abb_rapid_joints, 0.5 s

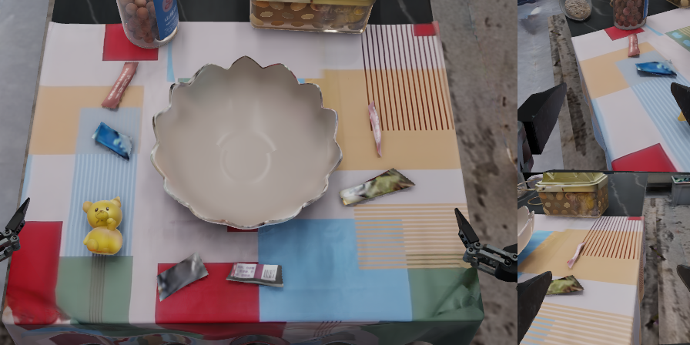R joints -100 61 71 133 41 -33 -23, 421 -337 117, 92 25 -28, 26 -97 -3, 101. L joints 100 -54 -74 -134 -39 37 23, 430 339 130, 91 -25 -35, -30 -95 -12, 84. Camera 149 -1 868, 39 -2 -92, -1 -100 2
T_ROB_R: MoveAbsJ [-100.2,61.0,71.1,133.2,41.4,-33.2,-23.3], vmax, fine, tool0;
T_ROB_R: g_MoveTo 101.4;
T_ROB_L: MoveAbsJ [100.5,-53.9,-74.0,-133.9,-38.8,36.9,23.4], vmax, fine, tool0;
T_ROB_L: g_MoveTo 84.1;

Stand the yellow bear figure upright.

T_ROB_L: MoveAbsJ [108.0,-30.8,-79.8,-132.5,-41.7,42.3,24.2], vmax, fine, tool0;
T_ROB_L: g_MoveTo 83.8;
